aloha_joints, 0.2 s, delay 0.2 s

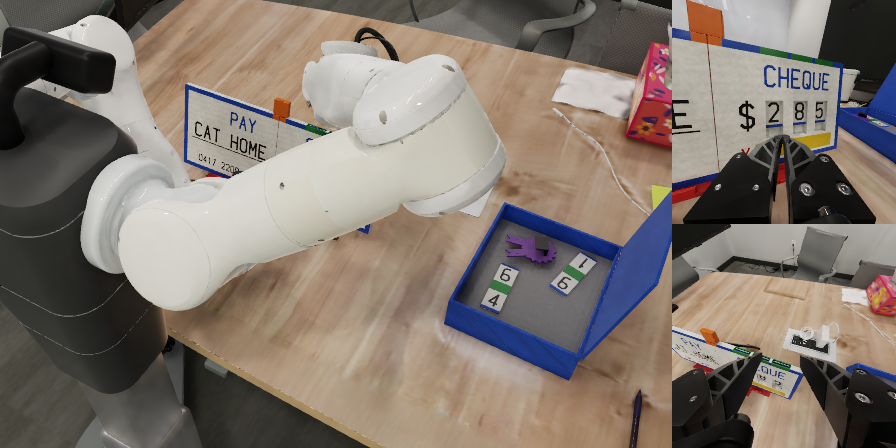R joints -112 40 108 -128 134 13 -24, 453 -174 296, 66 23 -72, 31 -95 -2, 47. L joints 10 -84 51 -108 -71 -51 89, 398 -76 115, 90 -38 -21, -36 -92 11, 0. Camera -346 -552 1009, 59 31 -74, 47 -88 0
[0.181, -1.467, 0.895, -1.882, -1.248, -0.887, 1.546, 0.00, -1.962, 0.703, 1.888, -2.237, 2.337, 0.224, -0.418, 0.58]

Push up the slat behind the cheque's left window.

[0.250, -1.388, 0.821, -1.882, -1.207, -0.802, 1.504, 0.00, -2.264, 1.127, 2.290, -2.192, 2.844, -0.166, -0.846, 0.59]
